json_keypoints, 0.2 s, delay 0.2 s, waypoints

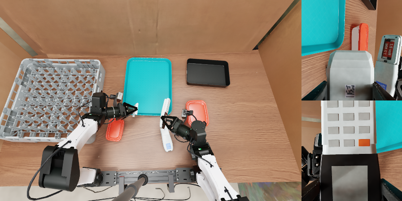R 261 -102 162, 60 75 -26, -4 -30 -95, 53. L 322 53 144, 20 -89 -41, -1 -42 91, 44. Camera 54 -33 945, 37 0 -93, -4 -100 -1
{"right": {"points": [188.8, -192.8, 193.1, 262.2, -91.2, 196.3, 259.7, -113.3, 127.0]}, "left": {"points": [297.8, 159.8, 193.2, 321.8, 39.6, 173.2, 322.1, 66.4, 115.1]}}

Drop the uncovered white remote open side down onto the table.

{"right": {"points": [154.3, -232.7, 201.2, 248.1, -162.6, 170.4, 247.4, -181.1, 143.4]}, "left": {"points": [288.1, 123.7, 215.9, 311.9, 29.9, 144.2, 317.1, 43.7, 130.7]}}
